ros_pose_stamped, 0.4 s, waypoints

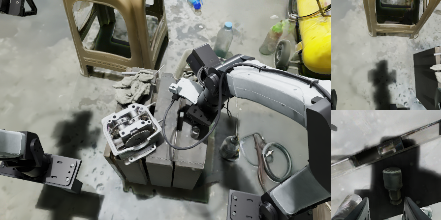R 217 -92 38, 3 18 -98, 95 -32 -3, 36. L 272 354 301, 47 1 -88, 0 -100 -1, 98. Camera -106 -61 701, 44 9 -90, 19 -98 0
right_pose: {position: {x: 0.2166, y: -0.0921, z: 0.0378}, orientation: {x: -0.810, y: -0.579, z: -0.066, w: 0.067}}
right_gripper: {position: 0.0361}
left_pose: {position: {x: 0.2719, y: 0.3543, z: 0.3014}, orientation: {x: -0.970, y: 0.000, z: -0.243, w: 0.005}}
left_gripper: {position: 0.0982}

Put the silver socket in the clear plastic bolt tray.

right_pose: {position: {x: 0.1920, y: -0.0969, z: 0.0728}, orientation: {x: -0.899, y: -0.430, z: -0.071, w: 0.043}}
right_gripper: {position: 0.0362}
left_pose: {position: {x: 0.2718, y: 0.3543, z: 0.3014}, orientation: {x: -0.970, y: 0.000, z: -0.243, w: 0.005}}
